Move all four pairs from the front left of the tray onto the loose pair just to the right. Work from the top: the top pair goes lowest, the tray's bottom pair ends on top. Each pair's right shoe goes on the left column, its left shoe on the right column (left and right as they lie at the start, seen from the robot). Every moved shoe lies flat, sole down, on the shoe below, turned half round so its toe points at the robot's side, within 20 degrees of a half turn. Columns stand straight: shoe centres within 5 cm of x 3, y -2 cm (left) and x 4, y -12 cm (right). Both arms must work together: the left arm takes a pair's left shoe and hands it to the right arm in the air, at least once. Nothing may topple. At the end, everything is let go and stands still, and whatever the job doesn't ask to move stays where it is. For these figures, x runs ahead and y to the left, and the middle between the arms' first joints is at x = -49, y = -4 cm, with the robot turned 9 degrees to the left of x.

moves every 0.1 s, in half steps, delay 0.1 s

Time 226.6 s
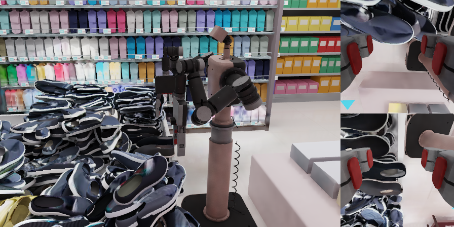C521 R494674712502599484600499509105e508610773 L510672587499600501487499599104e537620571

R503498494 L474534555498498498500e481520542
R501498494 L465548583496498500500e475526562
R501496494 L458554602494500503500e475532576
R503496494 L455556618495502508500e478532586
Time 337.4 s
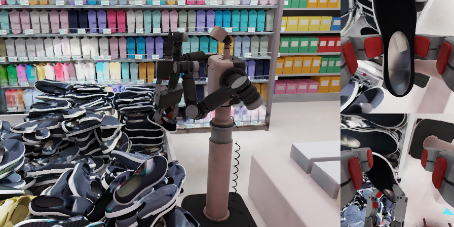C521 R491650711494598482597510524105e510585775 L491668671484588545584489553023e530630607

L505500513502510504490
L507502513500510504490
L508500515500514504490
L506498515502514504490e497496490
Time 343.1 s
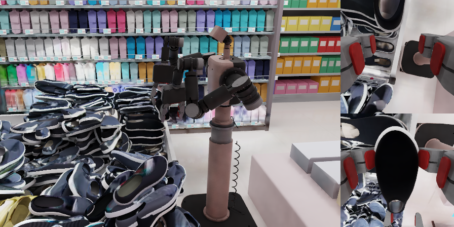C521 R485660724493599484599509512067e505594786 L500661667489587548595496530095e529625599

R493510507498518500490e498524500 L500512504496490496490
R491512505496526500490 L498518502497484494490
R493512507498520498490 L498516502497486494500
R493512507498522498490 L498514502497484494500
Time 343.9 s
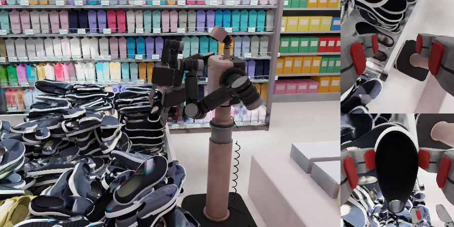C521 R481664726488598482596507473067e504602788 L499667668487591540584488553084e529627605

R496506504496534500490e501522488 L498508500497478490500
R500506500496534500490 L500508500497478490500
R498506502496534500490 L500506502497478490500
R498504504496534500490 L500506502497478490500
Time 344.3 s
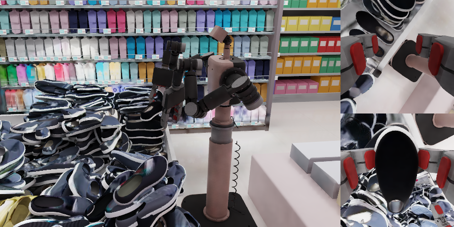C521 R480666728484597483585505448067e504606787 L499669668488592536571483568085e529626608

R498504504496534502490 L498506500499478490500
R498504502496534502490 L498504502499478490500e496492498
R498504502496534502490 L500504502499478490500e496490496
R498504502496534502490e507524477 L498506498501480490500
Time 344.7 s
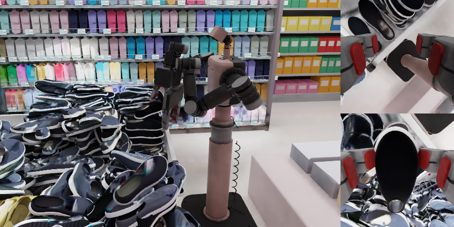C521 R479666728480597485570504429066e504608786 L499670667489594533558479579085e528625609

R498504502496534502490e509526473 L498506500501480488500
R500504498494532501490 L500504500501480490500
R500502500498518502490 L500502502501488494500
R500502500498516502490 L500504502501490494500
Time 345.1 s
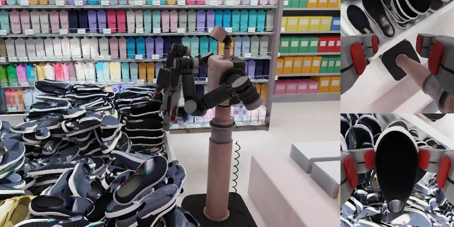C521 R479667729475596488551502414066e505612782 L499671667492594532544474586085e528625609

R498504500496526502490 L500504500503484492500e499498488
R498504502498522502490 L500504500503486494500e498498486
R500502502500522502490e509510477 L498504498501486494500
R498502502498526502490e511510473 L498504500503484492500
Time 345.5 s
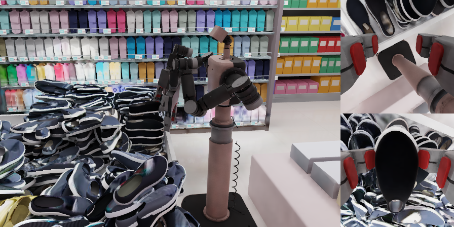C521 R478668729472595491536502407066e506613780 L499672667493594533533471590085e528625608

R500504500498520502490 L498504500503488494500
R500502500498522502490
R498502500498526502490 L500504500
R498502500498520502490 L500504500
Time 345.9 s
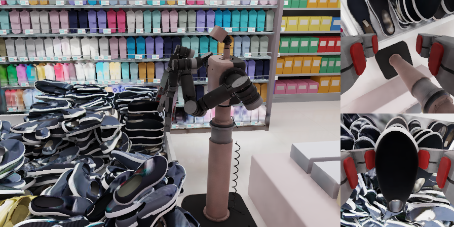C521 R478668729469595495516500401066e508614775 L498672667493594533526469592085e528625608

R500504502500508502490 L500504500
R500504502 L500504500e499498488
R498502502 L500504502e497498488
hold
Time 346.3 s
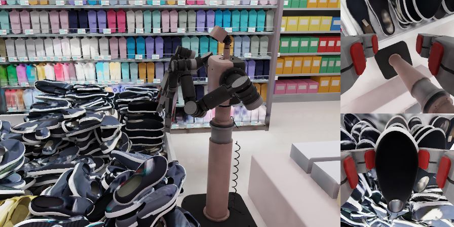C521 R478669730468595496512500401066e509615774 L498674667494594533525469592085e528625607

hold
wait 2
R496508502
R490514503
R489516505498500500490
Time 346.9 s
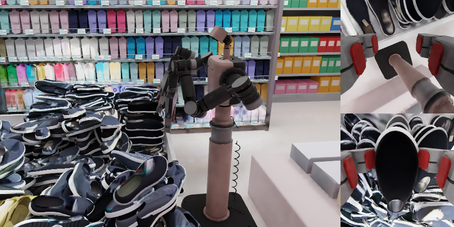C521 R477670730468595497512500401066e508616775 L498674667494594533525469592085e528625607

R489518507
R489518505
R490518503
R494518503
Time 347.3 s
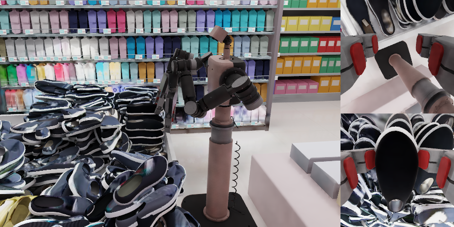C521 R474674731468594495512499401066e508618777 L498674667494594533525469592085e528625607

R496518502e506524499
R498508500498500500540e507520493
R502500498498500498540
R502498500500498498540
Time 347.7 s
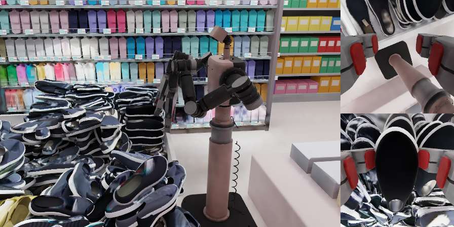C521 R473676731468595495512499401081e509622778 L498674667494594533525469592085e528625607

R502498502
R500496500
R502496500
R510476497500494500500e504494486
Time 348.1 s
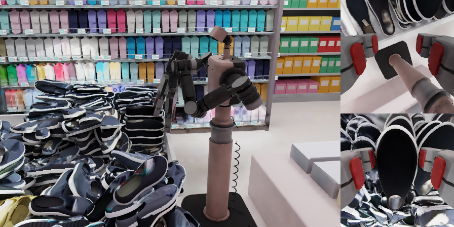C521 R473675731468595495513499401097e509620777 L498674667494594533525469592085e528625607

R519454494500488500500e502478482
R527442489500482500500
R529436489500478502500
R524456485500472502500
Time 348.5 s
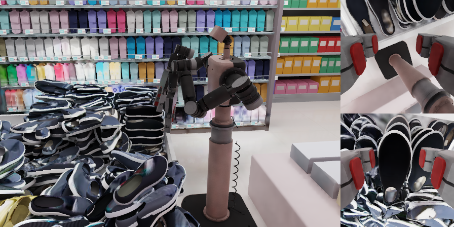C521 R478666730469595492523499403097e509616775 L498674667494594533525469592085e528625607

R520476482502468500500e488466521
R518488482504466500495e485470526
R516494484504464502495
R516498482504464500500
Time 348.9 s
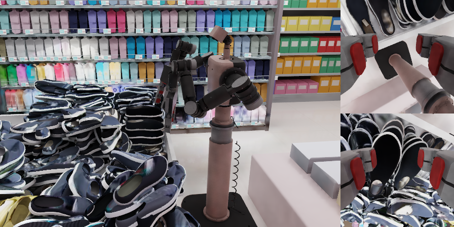C521 R483660726471595485550502413092e507610777 L498674667494594533525469592085e528625607

R516500482504464500500
R516500482504464502500
R516500480504464502500
R516500480504464502500
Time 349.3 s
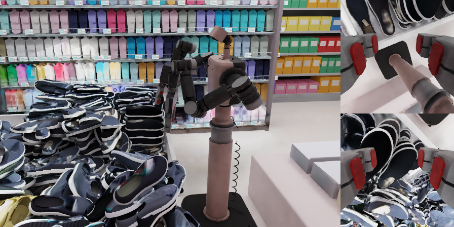C521 R487660721475595481573505432092e507609778 L498674667494594533525469592085e528625607

R516500482502464502500
R516500482502464502500
R516500480504464502500
R516496480504466502500
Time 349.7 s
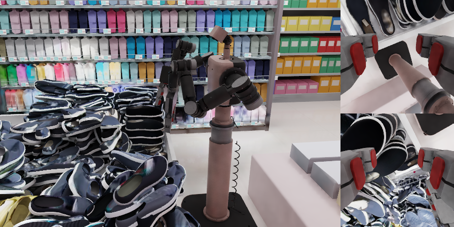C521 R490660718479595477588508452092e506609778 L498674667494594533525469592085e528625607

R516492482502470502500
R519484478502470504500e498478504
R521478474502466504500e500470500
R523472472502464504500
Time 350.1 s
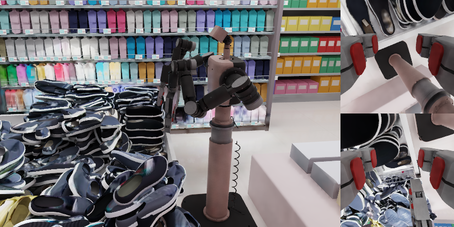C521 R495657712484595473597511480092e507605778 L498674667494594533525469592085e528625607

R525472471502464502500
R525472471502464502500
R523472470500464504500
R523472470500464504500e504460502
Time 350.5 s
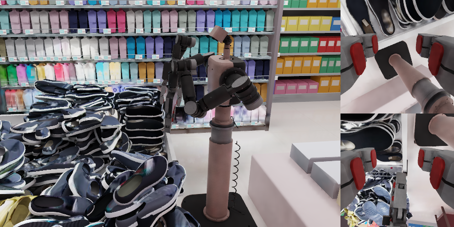C521 R500651706489595470599514508092e508598776 L498674667494594533525469592085e528625607

R525472471500464504500e504452504
R512484485500480504500
R500496498
hold
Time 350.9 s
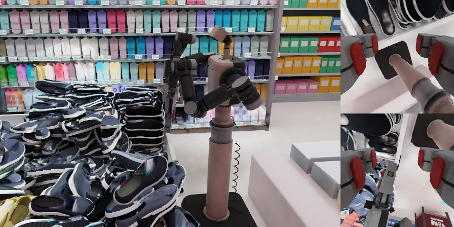C521 R503647701493594468596516524092e508593776 L498674667494594533525469592085e528626607

hold
L496506500500498500500e502504500
L488526503500492500500e506518503
L479552508498484498500e513536508
L475576509498478498500e521550510
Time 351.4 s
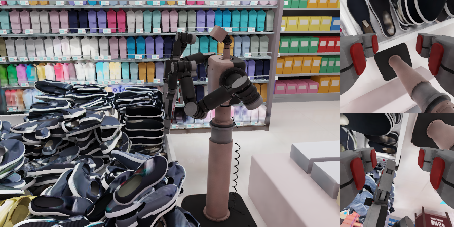C521 R503647702493594468596516524092e508593776 L495679668491594532520470593085e530630608

L473592509498474500500e529564511
L473600509496472502500e537568514
L477604509496474504500e542570517
L483600512497478506500e548568517
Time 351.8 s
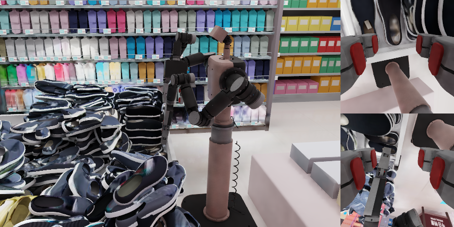C521 R503647702493594468596516524092e508593776 L488699670483594528501472596085e537643610

L490590513497482506500e551562516
L497576512497486508500e549552515
L501560512497488508500e545544513
L505542513499492506500e535530512
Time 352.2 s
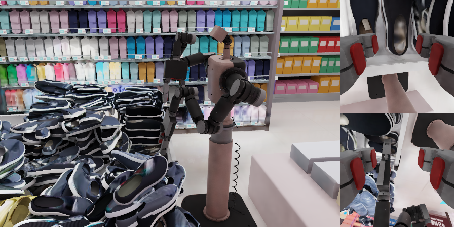C521 R503647702493594468596516524092e508593776 L486716672474594523490473596085e546654613

L503522508e521518506
L504510502e508506503
hold
hold
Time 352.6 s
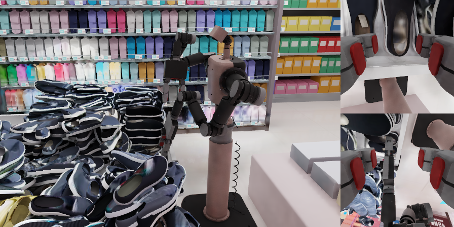C521 R503647702493594468596516524092e508593776 L486719673472593523489473596085e550657614

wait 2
L496510504
L493518507502500500500
L495522508
L493524507504500500500e519514508
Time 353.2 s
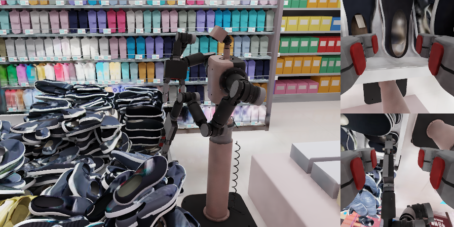C521 R503647702493594468596516524092e508593776 L485722675472593524489472595085e551658615

L493524507e521514510
L497526508
L495524508
L493522505
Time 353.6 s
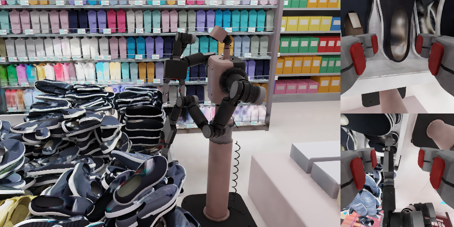C521 R503647702493594468596516524092e508593776 L484727677472592526489470595085e554660615

L493524505
L493524505
L496512498500500500460
L499502492500500500460e509506505
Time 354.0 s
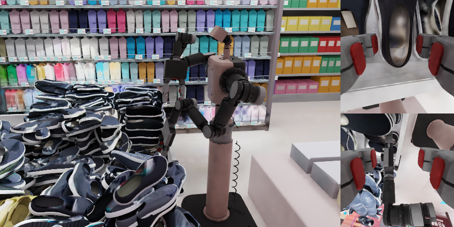C521 R503647702493594468596516524092e508593776 L482731677472592526490471595061e554660615

L500500486500500500460e510506503
L502498484502500498468
L500498486500500500471
L499500488500500500473
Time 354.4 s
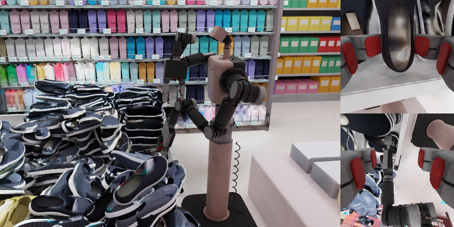C521 R503647702493594468596516524092e508593776 L482731675472592526490470595034e555661615

L501500494500500500474
L499500494500500500474
L493480493514496504490
L487458492529492507490
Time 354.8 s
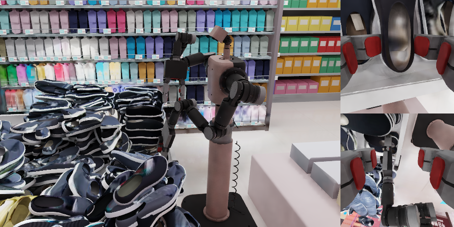C521 R503647702493594468596516524092e508593776 L482730673471592528489468594033e555661613

L489432491525494495490
L493412489514498481490
L514400498507506489490
L540400500502510498490
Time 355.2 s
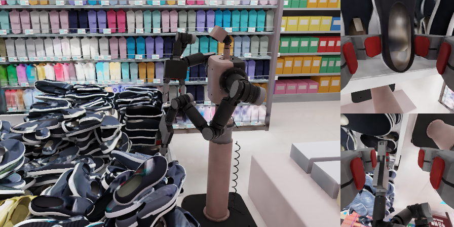C521 R503647702493594468596516524092e508593776 L481715671476588541485455588032e552659609

L536406484498522504490
L522410466495532508490
L509414457497534510490
L501420454497536512490
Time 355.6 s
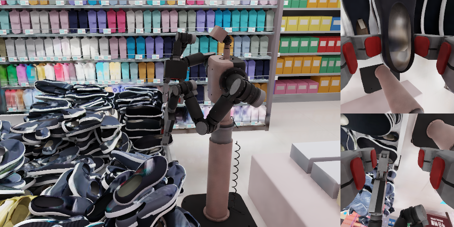C521 R503647702493594468596516524092e508593776 L489693666483588544506457590032e542649607

L499420452497534512490
L501420452497534512490
L499422456499534512490
L499426456499532512490
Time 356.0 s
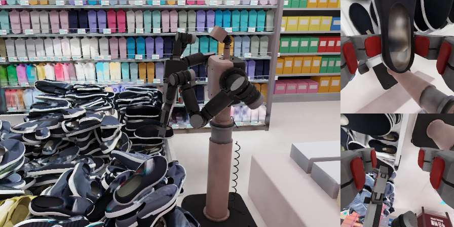C521 R503647702493594468596516524092e508593776 L490678657487588546531460586032e535638601

L504444478499530510490
L508464499497528510490
L511482511495524509490
L512496521495518508490
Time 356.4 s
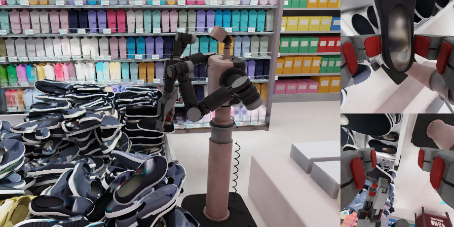C521 R503647702493594468596516524092e508593776 L491668653491588546552465578032e531629597

L511500523497516506490
L511500523497516506490
L511502523497516506490
L511502525497516508490
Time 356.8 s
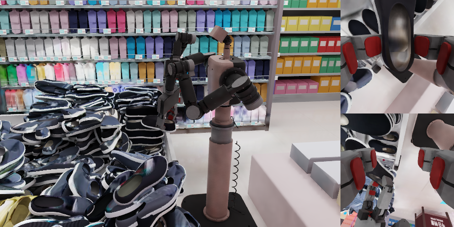C521 R503647702493594468596516524092e508593776 L494668659493589545565470570032e530628600

L511502525497514508490
L513502526497516506490
L513502524497516506490
L511502523497516506490
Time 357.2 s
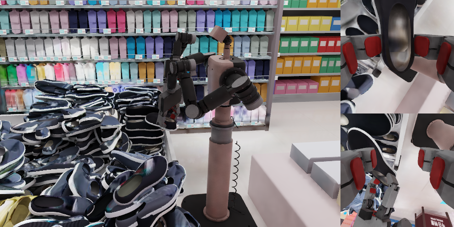C521 R503647702493594468596516524092e508593776 L497668664493590544574475562032e529627603

L511502523499516506490
L511502523499514508490
L511502525499516508490
L513502526499516506490
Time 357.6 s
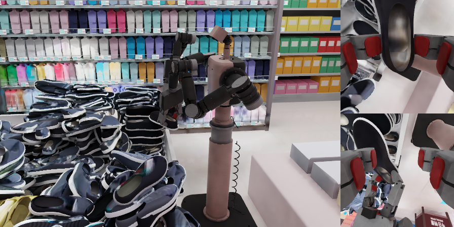C521 R503647702493594468596516524092e508593776 L499668669493590544582480554032e529627605

L511502523499516506490
L510502521499516506490
L507502513500508504490
L507502513500508504490
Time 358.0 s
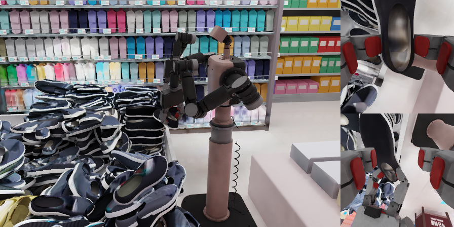C521 R503647702493594468596516524092e508593776 L501669674494590544588484544032e529628607

L508502515499510506490
L508500515500510504490
L506498515500510504490e497492494
L507496513500510504490e495490491
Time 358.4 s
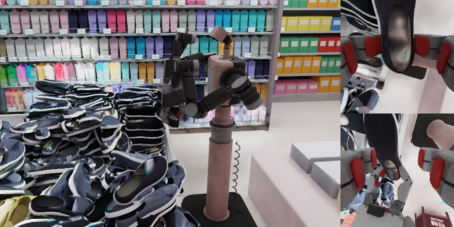C521 R503647702493594468596516524092e508593776 L503669678495589545592487537032e529628608

L505496509500510504490
L503494508500508504490
L503496506
L508486517501518508490
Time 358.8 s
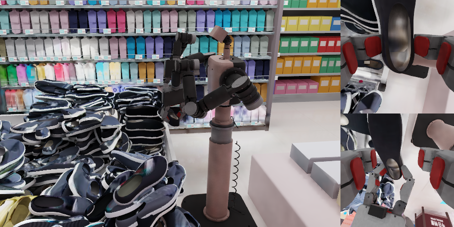C521 R503647702493594468596516524092e508593776 L504668679495589544594489532032e528626608

L513476530502532514490
L508484519501518508490
L502496504
hold
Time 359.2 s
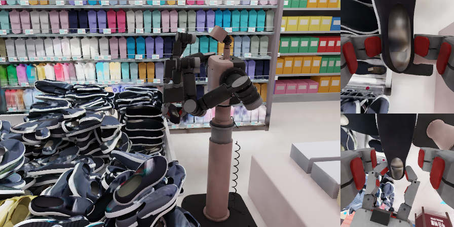C521 R503647702493594468596516524092e508594776 L506665683496589546598495518032e528624609

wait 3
R498510496500498500500 L502492502
R499522492500496500500 L502484504
R499526492500494500500 L501482506
R497526492498494500500e492512513 L501482506
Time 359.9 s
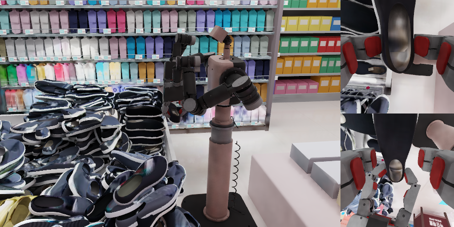C521 R504651701494595468595515527092e508595776 L506663684496589546598495518032e527622610

R497526492e492512513 L501482506
R494526495 L501482506
R498516496500498500460 L502490504e497488492
R500506500500500500460 Le497494488
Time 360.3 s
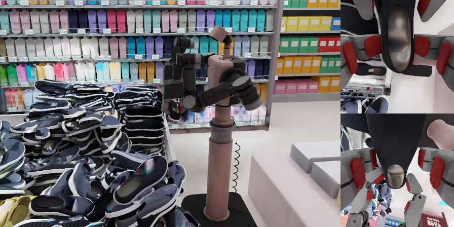C521 R503656699495594467595515529060e507598777 L507659686496588547598495518032e527619611

R500502500500500500460
R500502498500500500460
R500502498500500500467
R500502498500500500469
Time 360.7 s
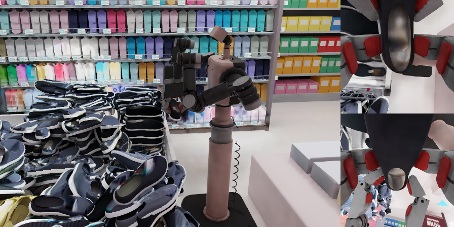C521 R503656699494594467595516529039e507599777 L506658687496588547598496518032e526618610

R500502500500500500469
R500502500500500500469
L498498498500498500540
L500494496500500500540
L500492496500500498540
L498492496502500500531
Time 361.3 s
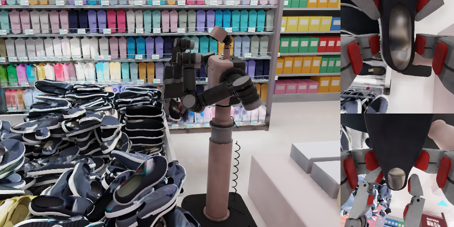C521 R503657699494594467595516529039e507599777 L506658686496588547598495519067e526618610

L500492496502500502524
L500492498500500500507
R498508504 L504484496
R493516505 L507478493
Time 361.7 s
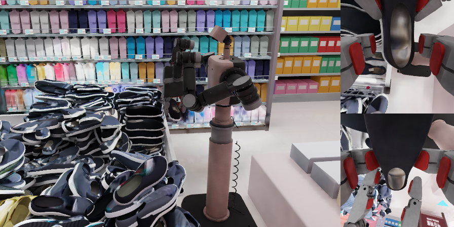C521 R503657699494594467595516529039e506600778 L506656684496588547598494519094e526616609

R493518507 L507476491
R495518508 L507474493
R486510502500508498490 L508486487500498500500
R476502499500518496490 L506500479498494498500
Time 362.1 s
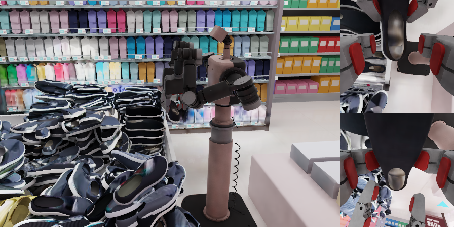C521 R501661700494594468595515526039e506603779 L508651682495588547598495520094e526613608

R474500501498526496490e503510492 L507504475496490496500
R474500499496530496490e503514492 L507504475496486496500
R476500497496532496490 L502510478496486498490
R474500499496532496490 L500514482496488496490
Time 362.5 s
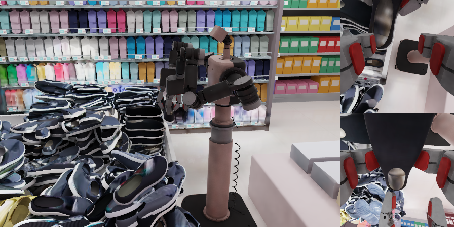C521 R495661700490594467599512507039e506604778 L509652677494590544595492529087e526613607

R474500499496532496490 L497518488496486496500
R474500501496532496490 L493524493496486496500
R474500499496530496490 L492526495497488494500
R476500499496532496490 L492524495497486494500
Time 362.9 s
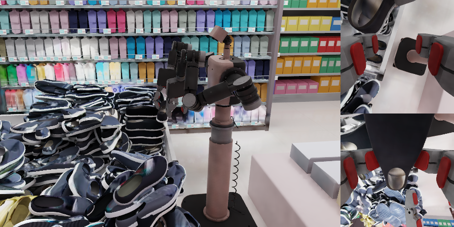C521 R489661700486594468598509481039e506604778 L508657674493591541592490539084e526616607

R476500499494532497490 L495524493498486496500e505520509
R474500499494532497490 L495524493498488496500e505522509
R474500499496532498490 L494524497499488494500
R474500499496532498490 L492524495497486494500
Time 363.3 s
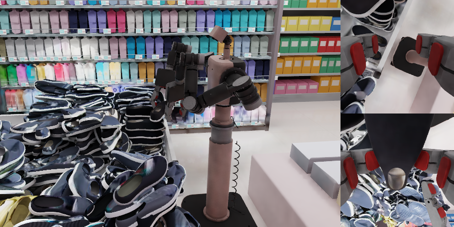C521 R483661700479593469589505454039e507605776 L506663672492592538586486550084e527620607

R474500499494532497490 L493524493497486494500
R474500499494532499490e506512487 L492524495498486496500
R476502499494532499490e506512485 L492524495498488496500
R478502498494532499490 L495524493499488494500
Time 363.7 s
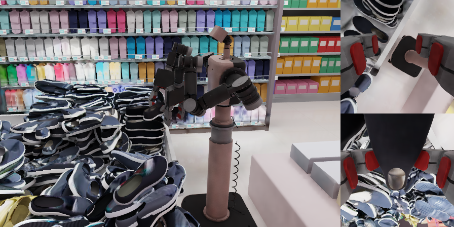C521 R477661699472592471574501433039e508605774 L505668671492593535579484559085e528623607

R476500499494532499490 L493524493499486494500
R474500499494532499490 L492524495499486494500
R474502501494532499490 L492524495499488494500
R478504502496530500490 L494524495499488494500
